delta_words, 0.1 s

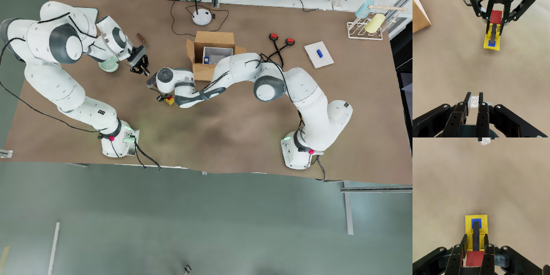R -232 1157 567, -17 97 19, 67 -3 74, 31. L -355 1124 704, 37 89 -26, -57 0 -82, 17. Camera 1201, 1 97 26, 100 -1 0

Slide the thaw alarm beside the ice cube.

R right 7 up 2 away 36 tipnear 2 ccw 6 close 31 L tipaway 0 close 17
